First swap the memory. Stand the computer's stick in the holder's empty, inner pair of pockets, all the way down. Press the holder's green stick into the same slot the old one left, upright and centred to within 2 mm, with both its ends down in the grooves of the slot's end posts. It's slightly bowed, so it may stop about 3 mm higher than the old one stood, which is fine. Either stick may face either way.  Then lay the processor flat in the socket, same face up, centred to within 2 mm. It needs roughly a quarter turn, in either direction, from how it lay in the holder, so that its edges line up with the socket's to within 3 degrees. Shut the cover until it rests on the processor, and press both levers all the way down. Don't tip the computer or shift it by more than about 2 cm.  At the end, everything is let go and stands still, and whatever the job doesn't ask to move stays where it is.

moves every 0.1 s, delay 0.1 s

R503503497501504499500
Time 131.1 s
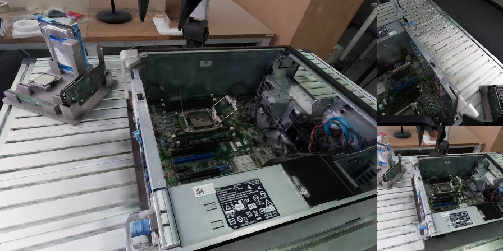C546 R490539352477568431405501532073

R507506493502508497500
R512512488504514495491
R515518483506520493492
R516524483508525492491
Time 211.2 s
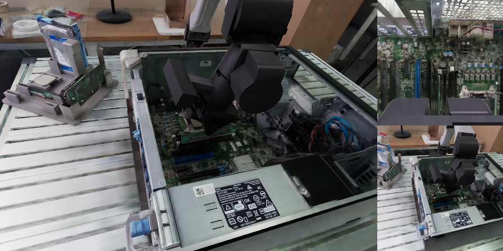C546 R521585326470595498473494596000

R498497500
R498498500
hold
hold
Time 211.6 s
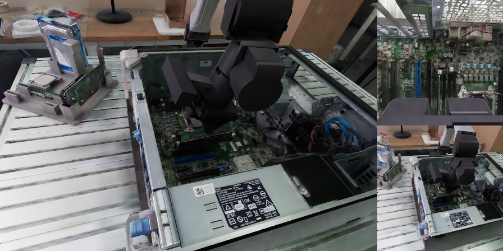C546 R520584326470595498472493596000

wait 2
R499502499
R497503499
R497503499
R498503499
R499503499
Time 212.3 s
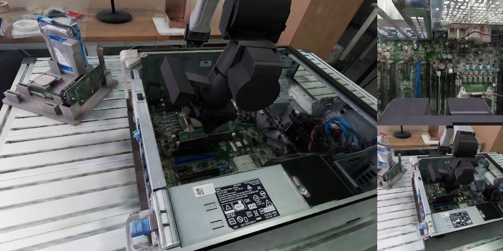C546 R519584326470595498473493596000

R500503499
R500503499
R500503499
R501503500
R500503501
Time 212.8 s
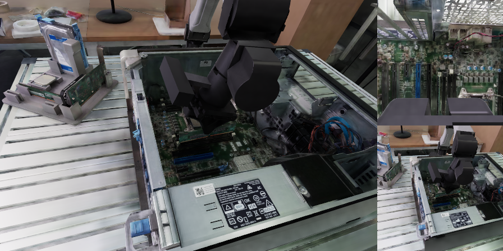C546 R519584326470595497472494596000

R500503502
hold
hold
hold
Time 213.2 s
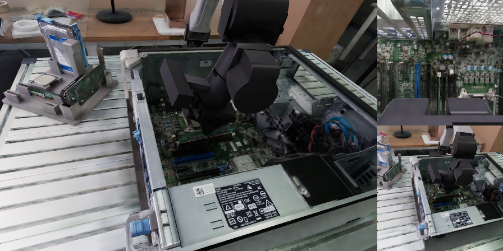C546 R519585326470595498472493596000

hold
R501500500
R501501500
R501502501
R501502500
R501502500
hold
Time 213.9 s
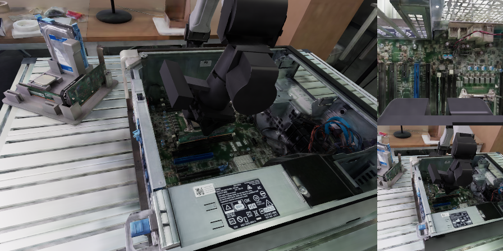C546 R519586326470595498472493596000

R500502501
R500502501
R500502500
R501500498
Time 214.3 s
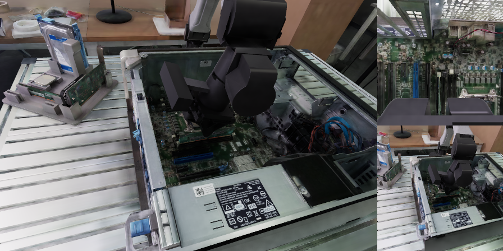C546 R519587326470595498472493596000

R500501499
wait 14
R499498499500500498500
R499495500501500496500
R501493500501500494500
R502491501502500492500
R504492501502500492500
